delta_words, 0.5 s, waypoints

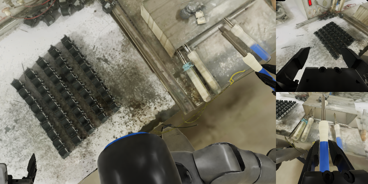R 331 848 197, -65 53 54, 65 1 76, 21. L -293 788 -30, 1 59 80, 100 -2 0, 82. Camera 967, 0 99 16, 100 0 0

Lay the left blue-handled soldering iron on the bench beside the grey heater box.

R left 189 up 24 away 5 tipaway 1 cw 3 tipleft 1 close 21
